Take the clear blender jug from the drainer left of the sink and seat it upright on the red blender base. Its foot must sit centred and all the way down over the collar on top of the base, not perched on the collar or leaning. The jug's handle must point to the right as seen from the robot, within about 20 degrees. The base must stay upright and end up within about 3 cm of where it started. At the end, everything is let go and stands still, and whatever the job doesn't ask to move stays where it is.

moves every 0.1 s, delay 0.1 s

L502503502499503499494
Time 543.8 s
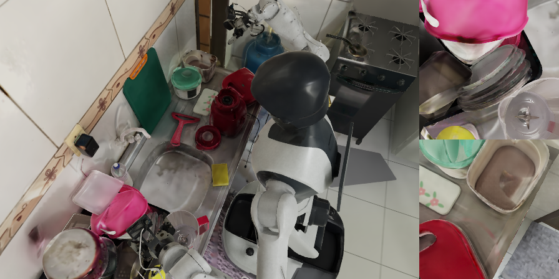C560 R518747541421560486487506599121e618735498 L447735304442557558571501570120e543751250

L504505505498507499494
L506510508495512498483
L507514511494516497486
L509516513493518496476e493477493
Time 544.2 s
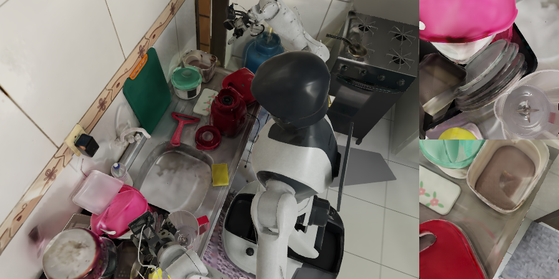C560 R518747541421560486487506599121e618735498 L450739309455562564584503555101e541747249

L509517512493519495483e492473493
L510517512492520495474
L509517512492519496482
L509516512493518496478
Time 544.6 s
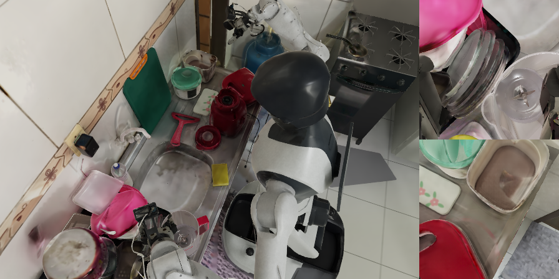C560 R518747541421560486487506599121e618735498 L454744314475570567595503532073e537739248

L508515510494517496486
L505512507495512497487
L503509504496507498493
L502504502498503499500
